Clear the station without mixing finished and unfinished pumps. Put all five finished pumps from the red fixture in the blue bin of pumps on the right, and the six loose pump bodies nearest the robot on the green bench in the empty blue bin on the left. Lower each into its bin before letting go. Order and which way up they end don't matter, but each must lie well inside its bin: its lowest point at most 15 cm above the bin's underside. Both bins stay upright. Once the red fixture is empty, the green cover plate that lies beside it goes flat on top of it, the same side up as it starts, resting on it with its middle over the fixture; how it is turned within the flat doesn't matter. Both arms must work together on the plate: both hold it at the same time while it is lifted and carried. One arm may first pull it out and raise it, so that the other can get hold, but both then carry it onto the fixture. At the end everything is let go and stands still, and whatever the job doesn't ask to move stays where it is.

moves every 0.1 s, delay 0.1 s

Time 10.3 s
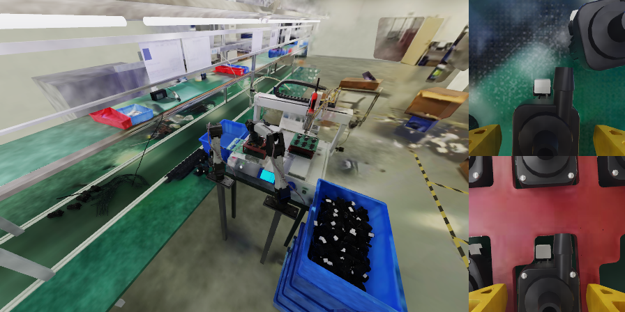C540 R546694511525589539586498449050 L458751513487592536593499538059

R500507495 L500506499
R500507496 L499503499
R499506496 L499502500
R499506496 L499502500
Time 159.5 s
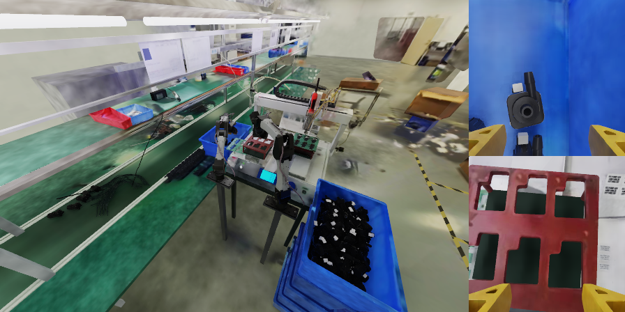C540 R551670503526580555591498459045 L499716598542584535585477453052

L501465472503500504487
L499483465499499506494
L500498462496499508500
L503505460496499509500
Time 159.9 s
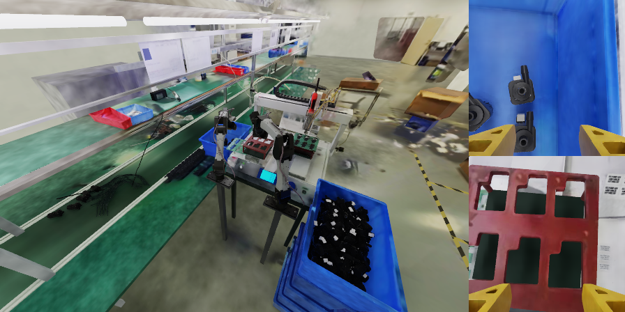C540 R551670503526580555591498459045 L498705588538584538587482453040

L503508458496499510500
L503505458496499511500
L501503459497499511500
L500503463498499510500
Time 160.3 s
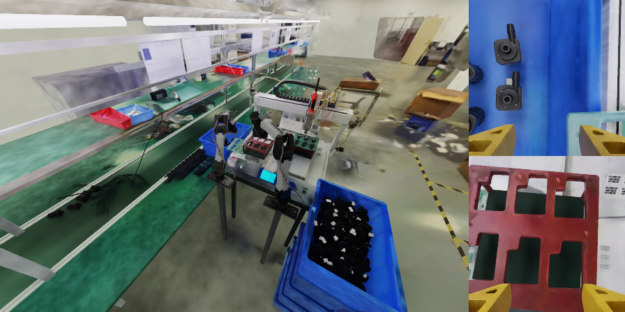C540 R551670503526580555591498459045 L499706572530589534588488454040

L499504474498499508500
L499505479498499507500
L499506481498499507500
L501506480498499506500
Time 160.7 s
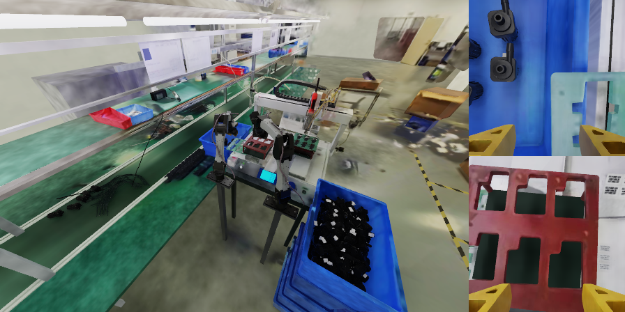C540 R551670503526580555591498459045 L499706564524591533589492455040

L501503484499500505500
L501503488499500505500
L501503490499500504500
L501504491499500504500
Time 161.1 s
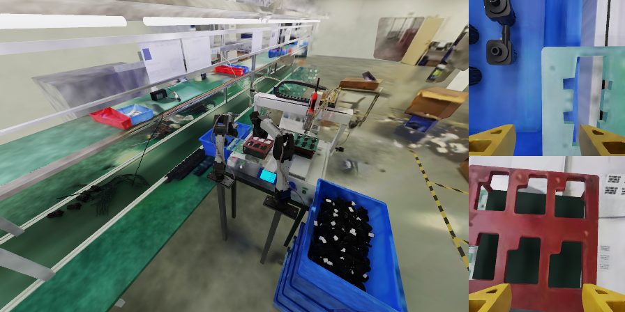C540 R551670503526580555591498459045 L499707558520593532589496455040

L501504491499500503500
L501504491499500503500
L502504491499500503500
L502504495499500503500
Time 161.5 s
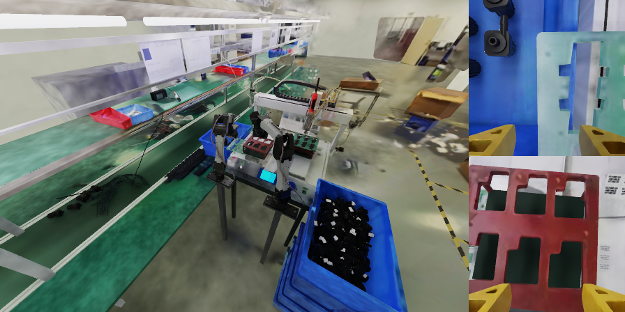C540 R551670503526580555591498459045 L498707556519593531589497455040

L502503498
L501504499
L501504499
L502503499
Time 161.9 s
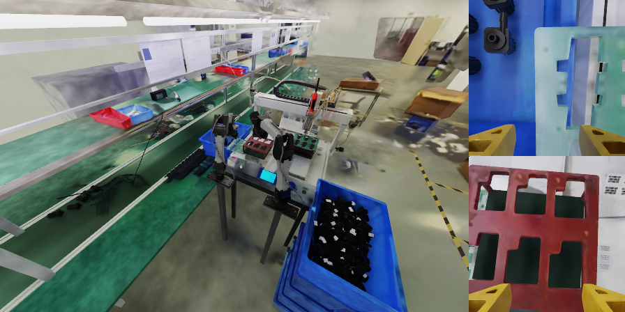C540 R551670503526580555591498459045 L498707555518593531589498455040

L502503499
L502503500
L501503500
L500503500
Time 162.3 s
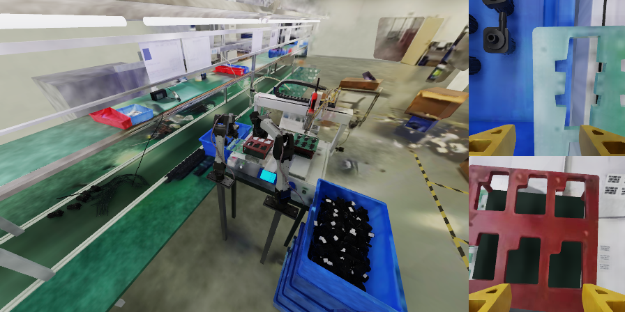C540 R551670503526580555591498459045 L499707555517593531589499455040

L500503500
L500503500
L500503500
L500503500
L500502500
L500502500
L500502500
L500502500
L500502500
L500502500
L500502500
L500502500
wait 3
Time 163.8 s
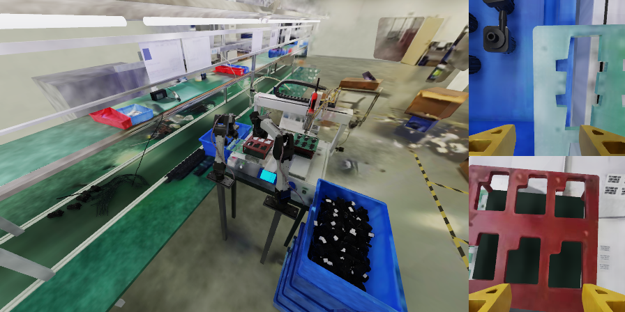C540 R551670503526580555591498459045 L499707555516594531589499455040

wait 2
L501509500
L502516501
L502519500
L501522496
L501519496
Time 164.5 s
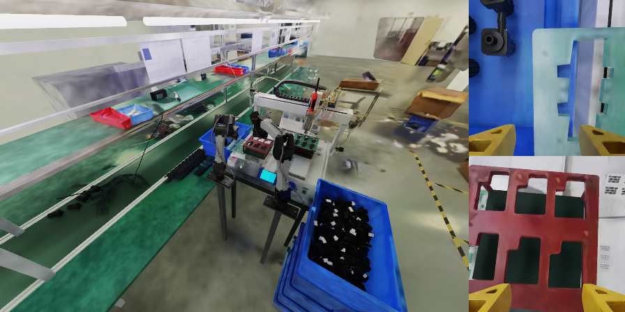C540 R551670503526580555591498459045 L499711556517593531589500455040

L500517496
L500515496
L500514496
L500514496
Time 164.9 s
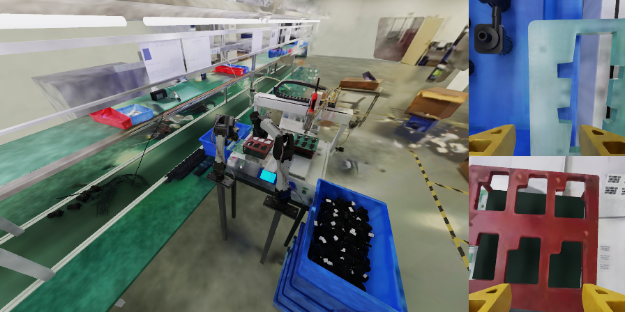C540 R551670503526580555591498459045 L499715555517594531589500454040

L500514496
L500513496
L500510497
L500507497
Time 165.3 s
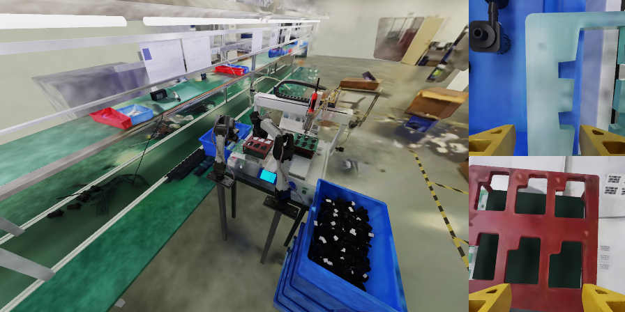C540 R551670503526580555591498459045 L499718555516594531589499454040

L500505497
L501505497
L501505497
L500505497
L500503497
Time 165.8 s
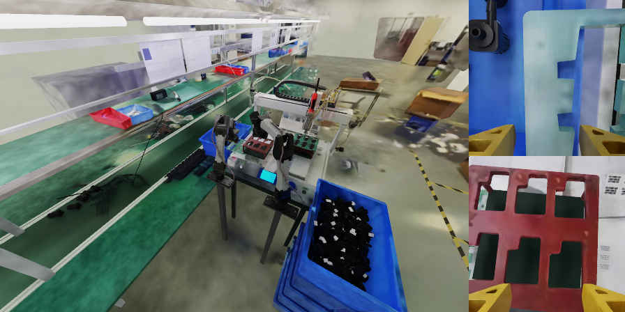C540 R551670503526580555591498459045 L499718555516594531589499454040

hold
hold
hold
L500500499500499500477
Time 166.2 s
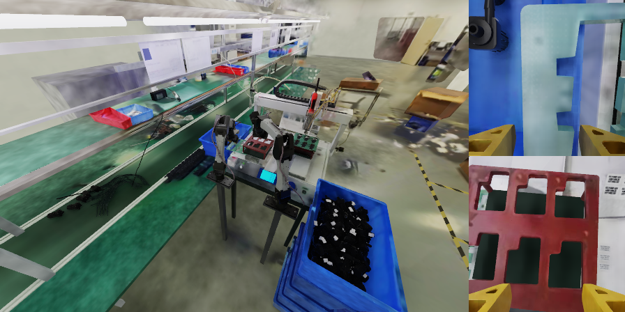C540 R551670503526580555591498459045 L499719555516594531589499455040

L500500499500499500477
L499500499500499500488
L498500499500499500488
L499500499500499500488
L498496499501499502490
L498491499502499505490
L499490499502500504490
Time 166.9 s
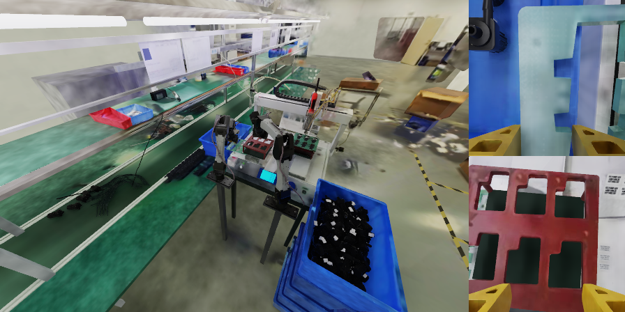C540 R551670503526580555591498459045 L500719555517594531589499455030

L499489500502500504490
R495502504500499499490 L491489503502500504490
R491502508501497499490 L485489507502500504490
R481505518502494499495 L474488513502500504490
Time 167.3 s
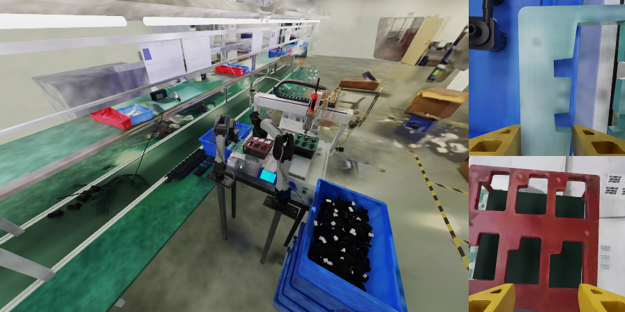C540 R551670504526580555591498460038 L500719554516594531590499456030

R474506526504492498500 L465487519503501504490
R470507529504491498500 L458487524503500503490
R469507528504490497500 L464476519503495501490
R469506529504490497500 L472464511502492500490
